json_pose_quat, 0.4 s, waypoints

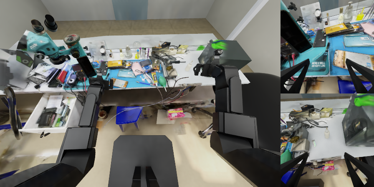R 638 -372 156, 77 -4 -64, -5 -100 0, 99. L 615 287 74, 85 11 -51, 2 -98 -18, 99. Base. Camera 220 25 574, 50 0 -87, 0 -100 0
{"right": {"position": [0.638, -0.372, 0.156], "rotation": [0.010, 0.906, -0.024, 0.423], "gripper": 0.099}, "left": {"position": [0.615, 0.287, 0.074], "rotation": [0.085, -0.869, 0.037, -0.485], "gripper": 0.099}, "base": [0.000, 0.000, 0.000]}

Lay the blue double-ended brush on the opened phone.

{"right": {"position": [0.638, -0.372, 0.155], "rotation": [0.010, 0.907, -0.021, 0.421]}, "base": [0.020, 0.000, -0.005]}
